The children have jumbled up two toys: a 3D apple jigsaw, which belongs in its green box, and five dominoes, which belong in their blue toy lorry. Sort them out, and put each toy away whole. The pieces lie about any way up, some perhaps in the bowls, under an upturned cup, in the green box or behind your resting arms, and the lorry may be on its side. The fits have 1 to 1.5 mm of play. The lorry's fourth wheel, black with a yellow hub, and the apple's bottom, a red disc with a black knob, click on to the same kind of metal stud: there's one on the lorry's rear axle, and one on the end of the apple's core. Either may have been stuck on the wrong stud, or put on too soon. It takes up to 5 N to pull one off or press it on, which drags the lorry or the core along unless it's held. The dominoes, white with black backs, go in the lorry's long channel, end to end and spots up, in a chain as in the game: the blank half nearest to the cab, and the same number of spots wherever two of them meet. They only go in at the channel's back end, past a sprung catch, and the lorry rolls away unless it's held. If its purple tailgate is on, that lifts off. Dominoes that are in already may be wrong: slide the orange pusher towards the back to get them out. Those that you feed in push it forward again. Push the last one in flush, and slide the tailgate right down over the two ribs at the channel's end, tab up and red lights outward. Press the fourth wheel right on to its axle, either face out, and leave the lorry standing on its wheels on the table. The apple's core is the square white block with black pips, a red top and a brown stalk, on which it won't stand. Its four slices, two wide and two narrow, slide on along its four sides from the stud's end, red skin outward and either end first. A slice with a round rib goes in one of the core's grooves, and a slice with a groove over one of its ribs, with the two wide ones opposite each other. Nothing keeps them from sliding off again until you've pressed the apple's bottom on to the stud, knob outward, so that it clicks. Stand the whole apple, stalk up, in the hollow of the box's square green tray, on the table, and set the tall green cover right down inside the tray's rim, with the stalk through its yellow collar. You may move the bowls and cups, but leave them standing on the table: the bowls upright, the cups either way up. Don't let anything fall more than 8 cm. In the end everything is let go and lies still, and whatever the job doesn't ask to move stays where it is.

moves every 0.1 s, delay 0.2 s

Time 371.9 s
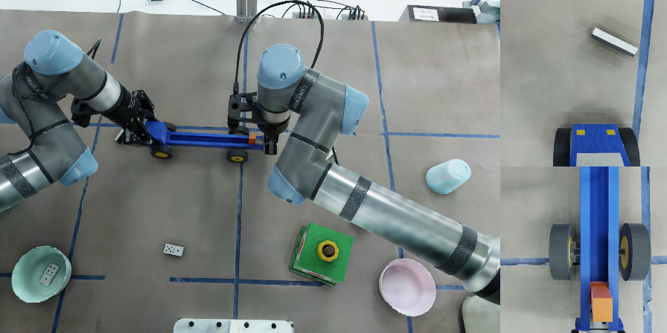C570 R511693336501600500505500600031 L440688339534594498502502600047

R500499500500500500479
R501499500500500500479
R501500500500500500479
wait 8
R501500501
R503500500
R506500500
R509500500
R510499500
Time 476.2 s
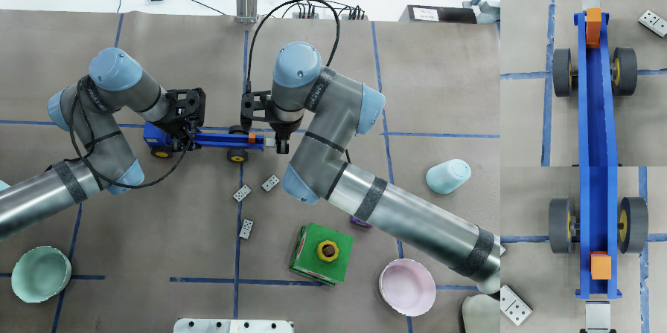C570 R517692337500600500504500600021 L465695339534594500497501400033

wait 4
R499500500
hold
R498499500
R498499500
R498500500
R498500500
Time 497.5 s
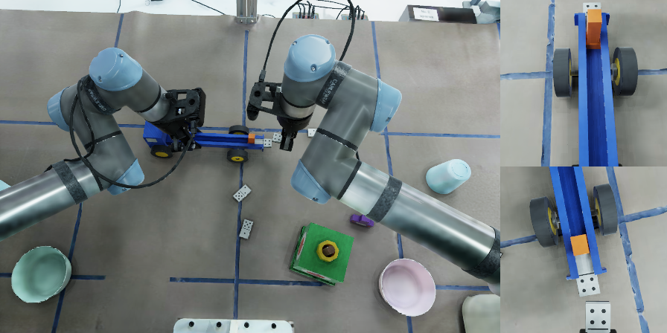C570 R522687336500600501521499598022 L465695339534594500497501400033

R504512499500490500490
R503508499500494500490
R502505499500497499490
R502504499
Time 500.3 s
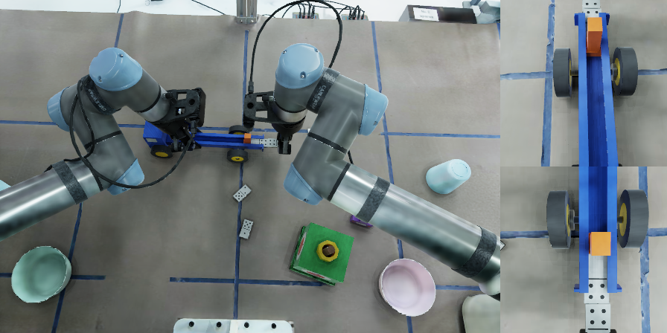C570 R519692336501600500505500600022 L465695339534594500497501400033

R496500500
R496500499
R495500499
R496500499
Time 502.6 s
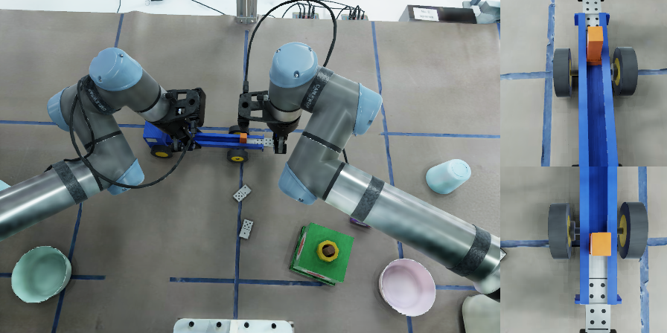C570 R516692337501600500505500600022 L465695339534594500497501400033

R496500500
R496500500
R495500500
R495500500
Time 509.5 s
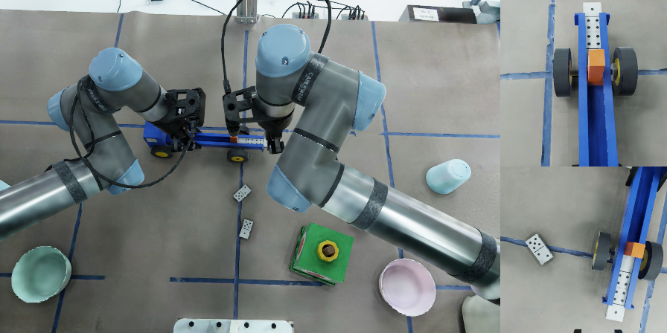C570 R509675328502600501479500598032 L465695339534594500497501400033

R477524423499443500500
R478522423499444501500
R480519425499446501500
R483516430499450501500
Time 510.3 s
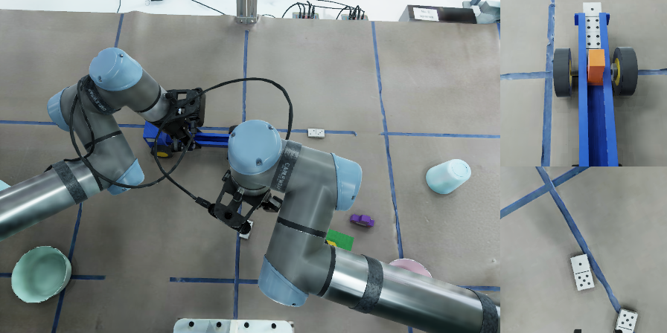C570 R499686295501600500412501547032 L465695339534594500497501400033

R496502484500490500500
R497501491500495500500
R498500495
R499500497
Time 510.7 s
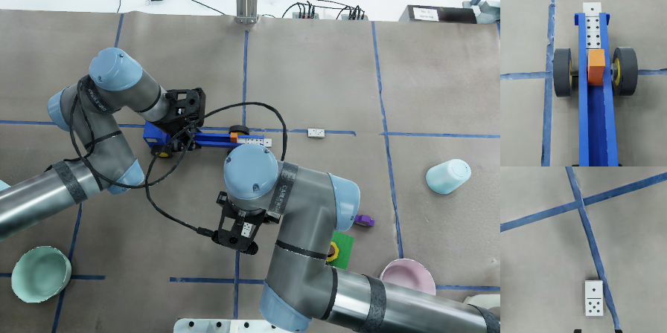C570 R498687288500600500405500531032 L465695339534594500497501400033

R499500498
R499499498
hold
hold
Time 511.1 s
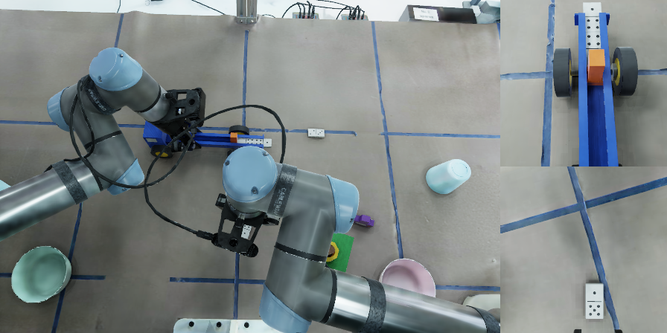C570 R498687287500600500404500530032 L465695339534594500497501400033

hold
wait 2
R500506500500500500505
R500512500500500500505
R500517500500500500505
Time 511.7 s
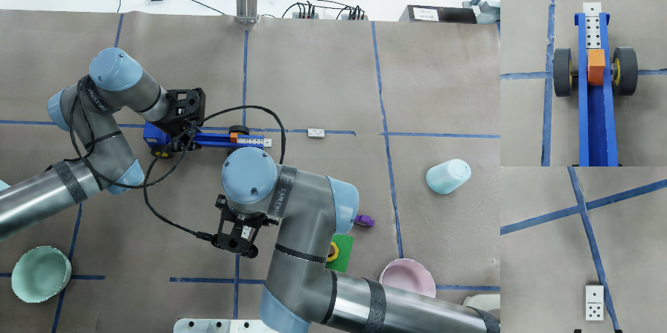C570 R497687286500600500404500529032 L465695339534594500497501400033

R501520500500500500505
R501521499
R502520499
R502519499
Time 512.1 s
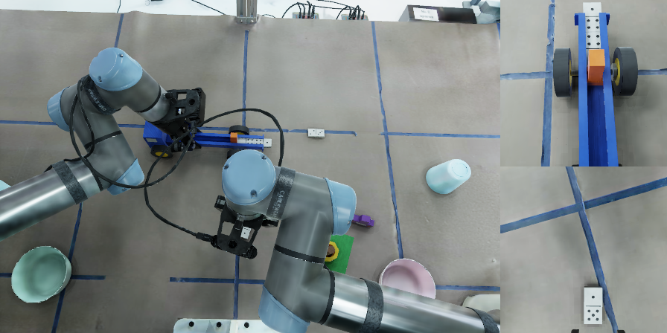C570 R497690286500600500404500529037 L465695339534594500497501400033

R502517499
R502516499
R502513500
R502512500
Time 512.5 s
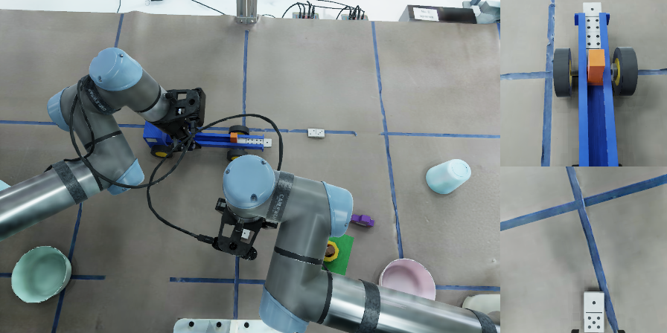C570 R497694286500600500404500529037 L465695339534594500497501400033

R502511500
R502511500
R502510500
R502510500
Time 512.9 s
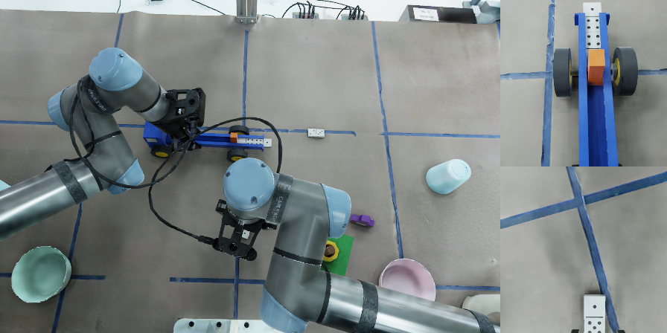C570 R497696286500600500404500529037 L465695339534594500497501400033

R502509500
R502509500
R502508500
R502507500
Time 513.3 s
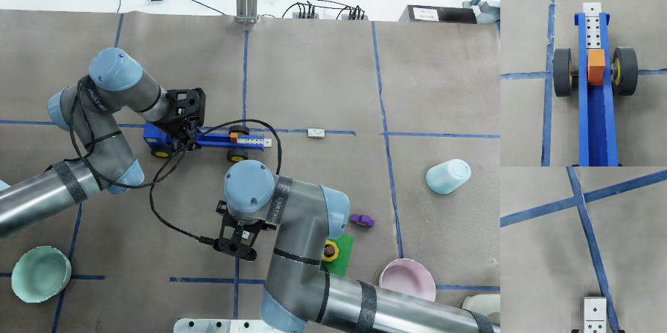C570 R497698286500600500404500529037 L465695339534594500497501400033

R502507500
R502507500
R502507500
R502507500
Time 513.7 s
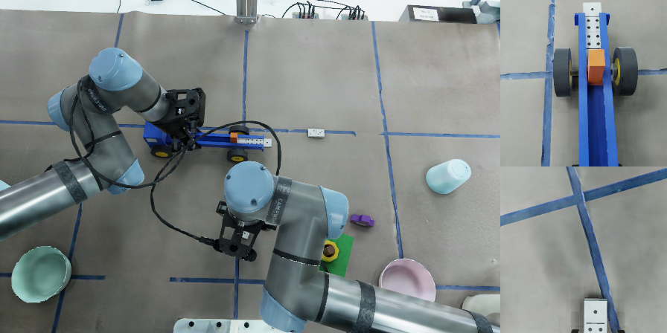C570 R497699286500600500404500529037 L465695339534594500497501400033

R502507500
R502506500
R502506500
R502506500
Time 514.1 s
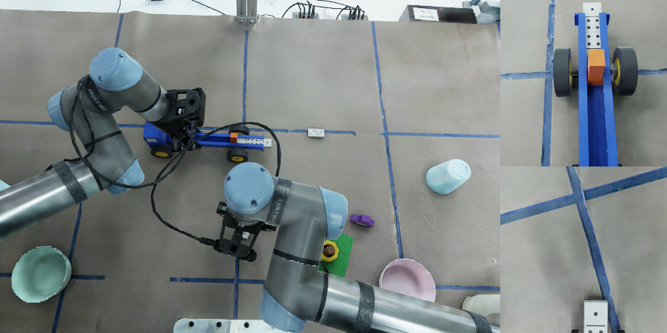C570 R497700286500600500404500529037 L465695339534594500497501400033

R502506500
R502505500
R502504500
R502504500
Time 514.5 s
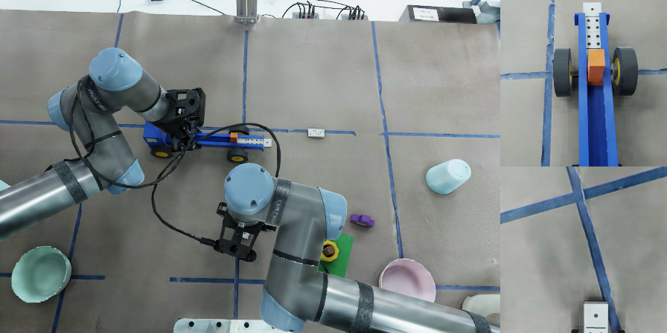C570 R497701286500600500404500529037 L465695339534594500497501400033

R502503501
R502503501
R501502501500501500464
R501501500500501500464
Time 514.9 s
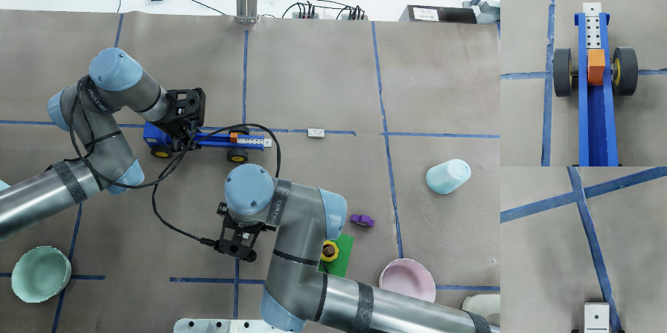C570 R497702286500600500404500529037 L465695339534594500497501400033

R500500500500501500464
hold
R500499500500500500476
R500499500500500500480
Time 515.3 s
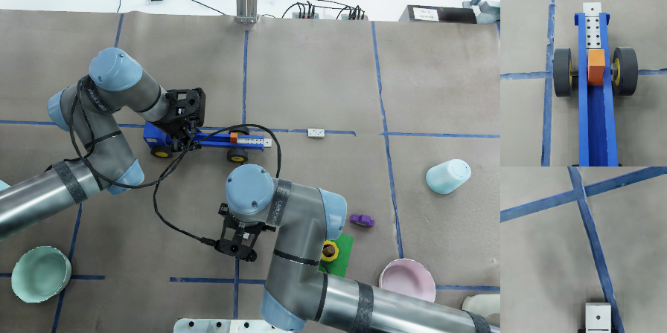C570 R497702286500600500405500530023 L465695339534594500497501400033

R500499500500500500480
R500499500500500500480
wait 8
R501478504500502500490
R503455507500504500490
R508439517500512500490
R512429526500519500490
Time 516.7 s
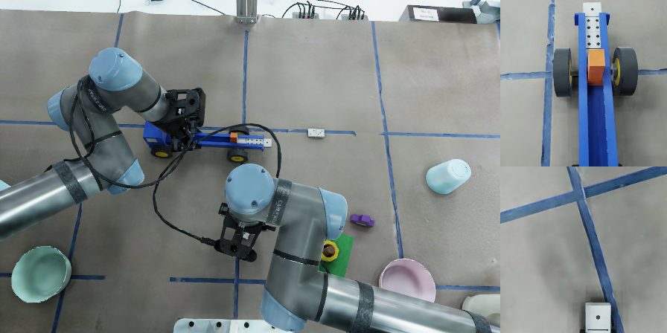C570 R498701286500600500405500531021 L465695339534594500497501400033

R516426534500525500490
R518426539500529500490
R519426541500531500490
R520426542500532500490
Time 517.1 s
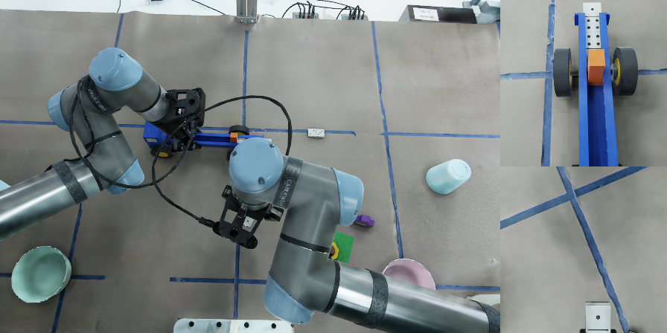C570 R500685292500600500410500543021 L465695339534594500497501400033

R520426543500532500490
R520426543500533500490
R520427543501533499490
R520427543501533499490
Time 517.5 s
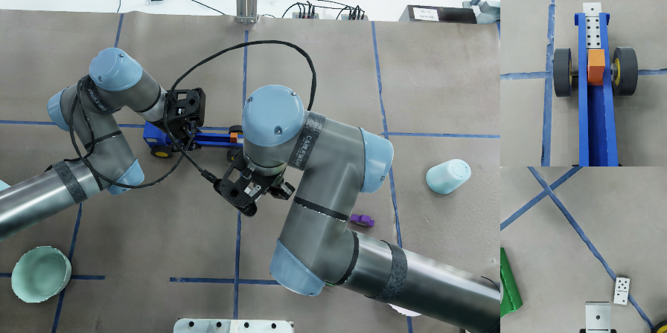C570 R505668302500600500424500565022 L465695339534594500497501400033

R516444533501525499490
R511461522500517500490
R506477512500509500490
R502488506500504500490
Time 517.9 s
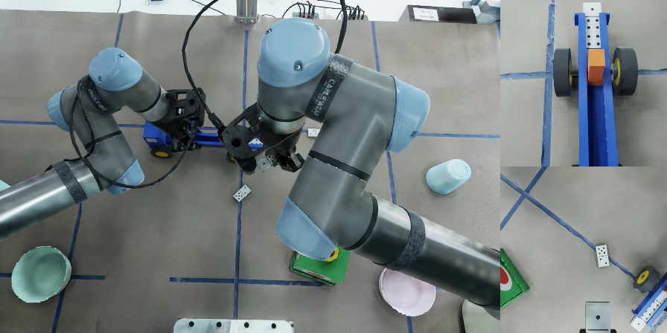C570 R510652311501600500443500582022 L465695339534594500497501400033

R501494503
R500497502
hold
hold
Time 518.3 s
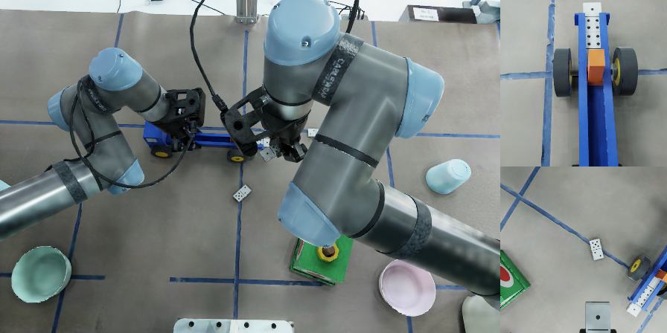C570 R512648313501600500448500585022 L465695339534594500497501400033

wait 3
R499507503500502500490
R499523513500509500490
R501546526500518501490
R506572540500527501490
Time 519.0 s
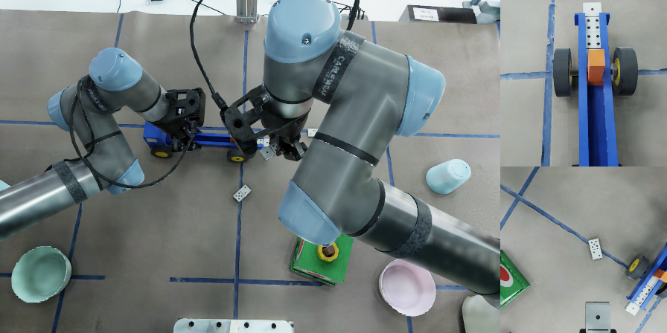C570 R511647314501600500448500586022 L465695339534594500497501400033

R515595551500535501490
R525609556500540501490
R523588544500532500490
R529586540500532500490
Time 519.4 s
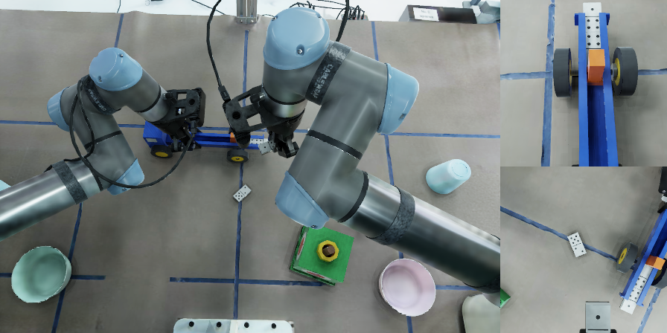C570 R512662322500600501466500594022 L465695339534594500497501400033

R531577534500529500490
R529564527500524500490
R523546519500517500490
R516529511500511500490
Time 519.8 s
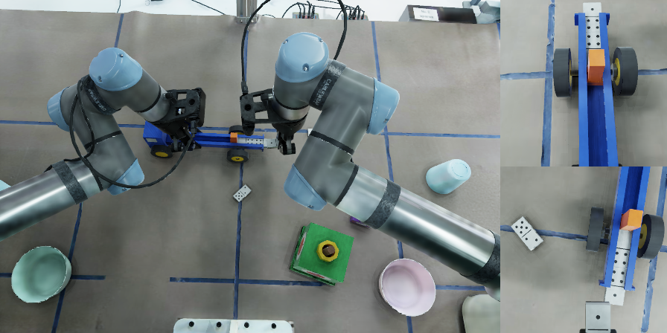C570 R518683333500600501493499600022 L465695339534594500497501400033

R510516506500506500490
R506509503
R504505501
R503503500
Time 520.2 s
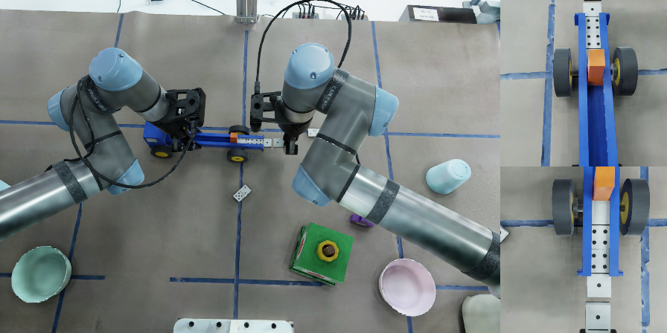C570 R522691336500600501504499600022 L465695339534594500497501400033

R502502500
hold
hold
hold
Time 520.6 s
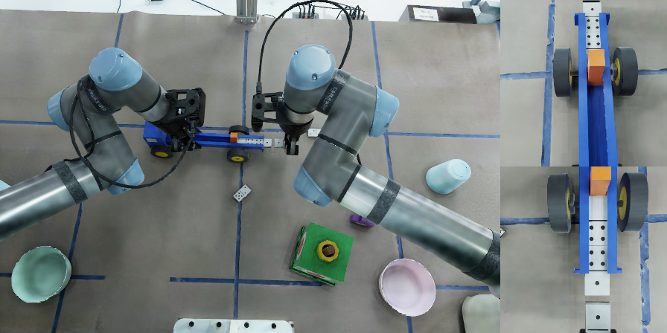C570 R523692336500600501505499600022 L465695339534594500497501400033

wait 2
R497499500
R495499500
R493499500
R491499500
R490500500
R490500499
R490500499
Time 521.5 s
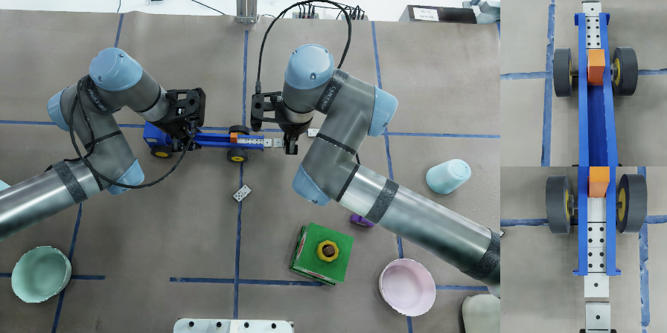C570 R522692336500600501505499600022 L465695339534594500497501400033

R491500499
R492500499
R492500498
R492500498
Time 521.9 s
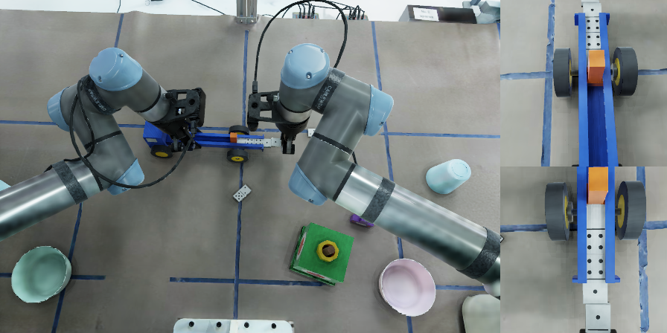C570 R521692337500600501505499600022 L465695339534594500497501400033

R492500498
R493500498
R493500499
R493500499
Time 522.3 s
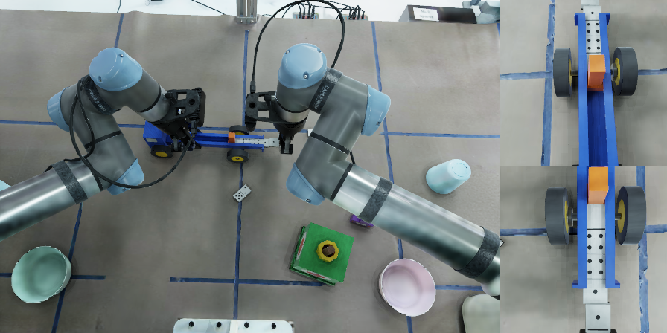C570 R519692337500600501505499600022 L465695339534594500497501400033

R493500499
R493500499
R492500498
R492500498
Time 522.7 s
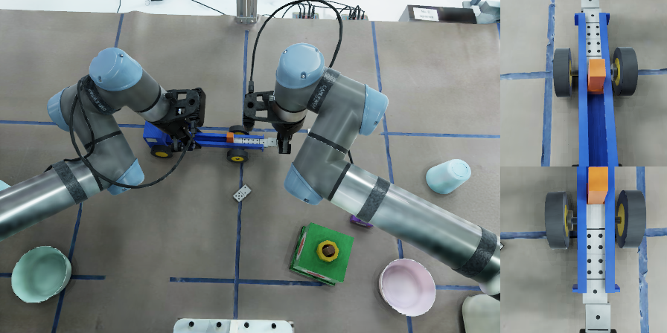C570 R519692337500600501505499600022 L465695339534594500497501400033

R493500498
R494500498
R496500498
R496500498
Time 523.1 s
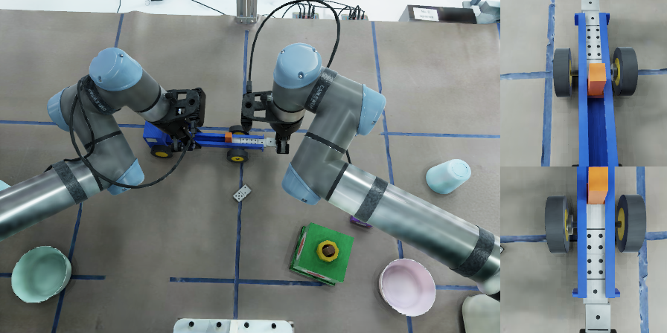C570 R518692337500600501505499600022 L465695339534594500497501400033

R497500499
R498500499
hold
hold
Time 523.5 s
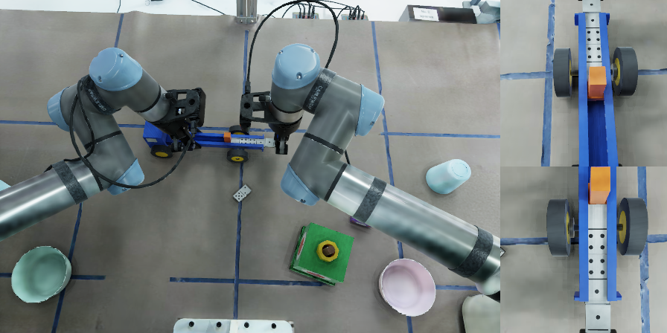C570 R517692336500600501505499600022 L465695339534594500497501400033

hold
hold
hold
R500499500
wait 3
R499499500
hold
R498500501
R498500501
R497500501
R498501501
R498501500
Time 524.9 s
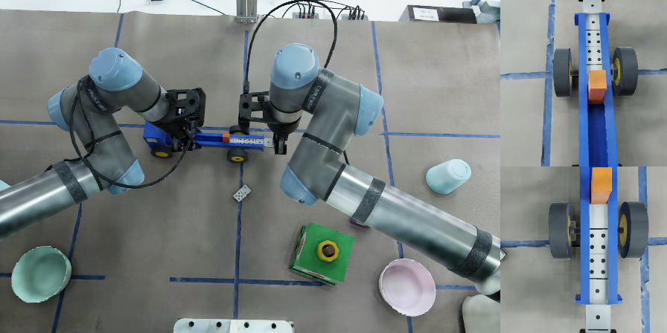C570 R516692336500600501505499600022 L465695339534594500497501400033

R497501500
R496500500500499501490
R495500500
R494500500
R493500500
R492500500
R492500500500498500490
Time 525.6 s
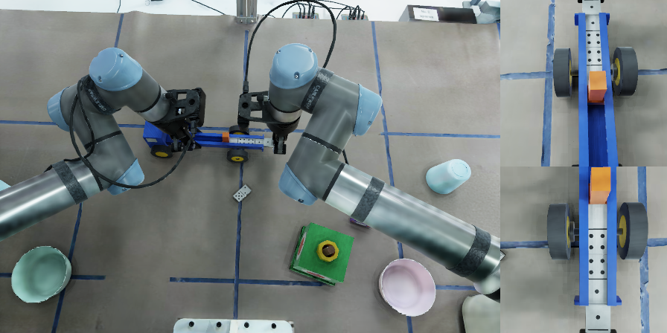C570 R516692337500600501505499600022 L465695339534594500497501400033

R500500500500500500490
R500500500
hold
hold
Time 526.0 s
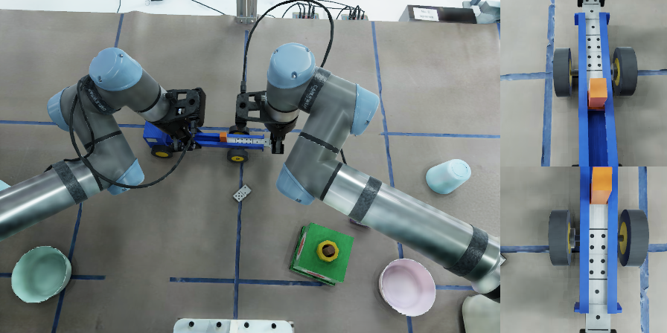C570 R514692337500600501504499600022 L465695339534594500497501400033

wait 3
R500500500
R499500500
R498500500
R498500500
R497500500
R496500500
R495500500
R495500500
R494500500
R494500500
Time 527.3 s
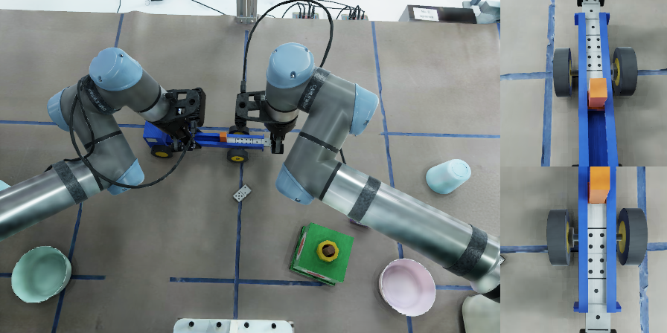C570 R514692337500600501505499600022 L465695339534594500497501400033

R493500500
R494500500
R494500499
R494500500
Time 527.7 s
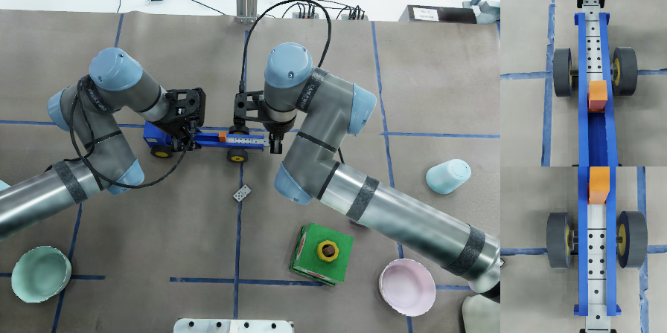C570 R514692337501600501505499600022 L465695339534594500497501400033

R494500500
R493500500
R493500500
R494500500
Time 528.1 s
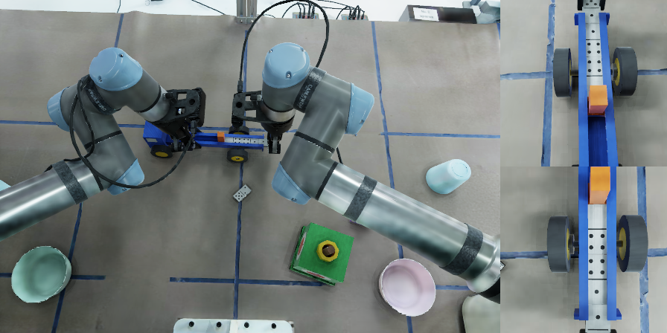C570 R513692337500600501505499600022 L465695339534594500497501400033

R494500499
R494500499
R494500499
R494500500
